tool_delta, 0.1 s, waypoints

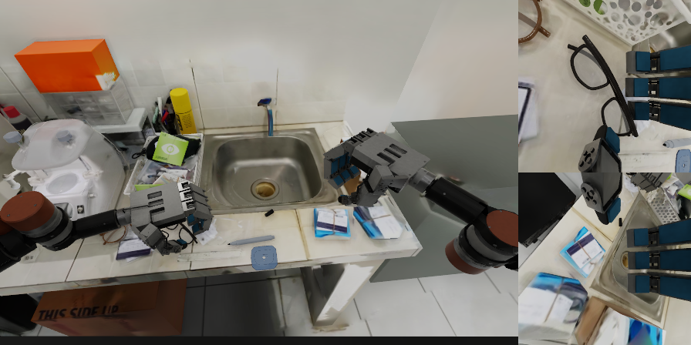R 190 454 381, -19 98 1, 10 3 -99, 22, tips -99 -67 135, -92 -101 129, -68 -118 126, -41 -131 121. L -190 602 345, 7 99 8, 62 -11 78, 19, tips -99 69 134, -92 104 128, -62 112 121, -35 125 114. Base. Head 0 46. Camera 613, 0 72 70, 100 0 0

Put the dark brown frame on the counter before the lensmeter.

R500500500500499501502t500499499i500501499m501501499r500501499 L492493498500501495501t500500500i500500500m500500500r500500500 B500500500 E500499
